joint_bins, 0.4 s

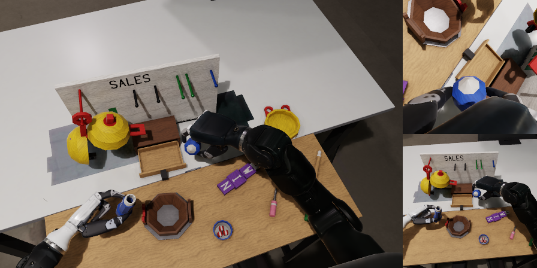R joints -48 -13 19 2 -49 0 51, 514 0 143, 3 54 -84, 71 58 40, 37, tips -31 81 171, -32 138 178, -32 98 117, -52 101 114, -69 103 109. L joints -18 36 -4 5 -16 -1 -43, 411 179 114, -10 -97 -22, 98 -13 14, 26, tips -7 88 173, -7 136 184, 6 98 122, 25 101 123, 44 103 122. Camera 141 72 862, 48 -13 -87, -25 -97 0

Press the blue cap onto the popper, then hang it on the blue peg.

135 139 117 118 152 133 127 0 128 128 128 128 128 128 128 128 128 128 128 128 128 128 128 128 128 128 128 128 128 128 0 128 128 128 128 128 128 128 128 128 128 128 128 128 128 128
